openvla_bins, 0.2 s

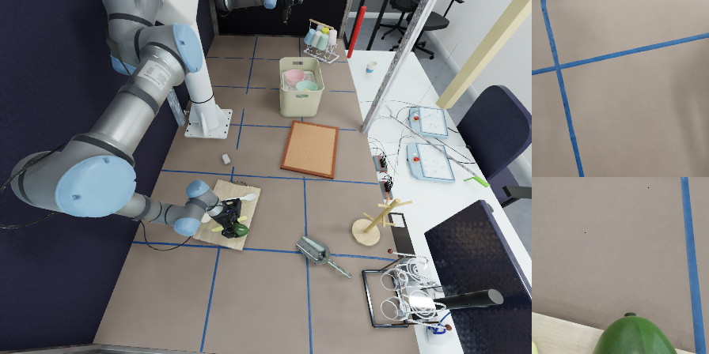R -130 241 1027, 40 64 65, -3 72 -69, 59. L 145 -1077 1587, 0 55 83, -27 80 -53, 87. Camera 1037, 0 -56 -83

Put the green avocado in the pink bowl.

128 124 123 128 128 128 56 128 128 128 128 128 128 255
